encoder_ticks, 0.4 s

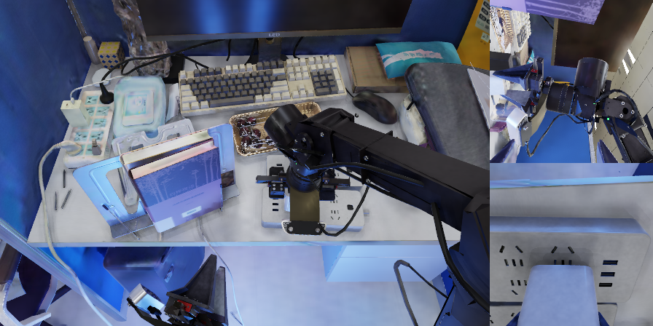R joints 21 103 78 -55 7 -143, 350 -174 84, 17 -4 -98, 24 97 1, 48. L joints -77 91 16 83 -47 -89, 193 3 189, 86 -51 7, 1 16 99, 53. Camera 12 -10 718, 56 -10 -82, -19 -98 -1
2291,3216,2938,1425,2128,418,48,1169,3082,2234,2998,1509,1035,53

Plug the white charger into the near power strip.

2333,3139,2811,1547,2193,437,4,1169,3082,2234,2998,1509,1035,54
